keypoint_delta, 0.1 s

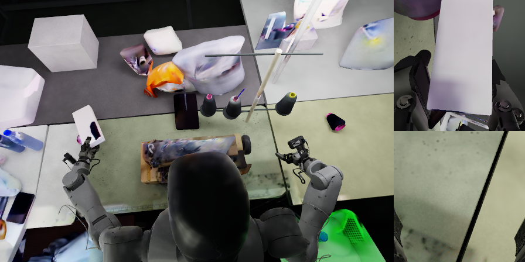R 428 1072 353, -37 59 72, 89 0 45, 121. L -591 1157 423, 1 30 95, -15 -94 29, 49. Camera 1277, -1 92 38, 100 1 0

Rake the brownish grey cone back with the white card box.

L509502469511542486498462510
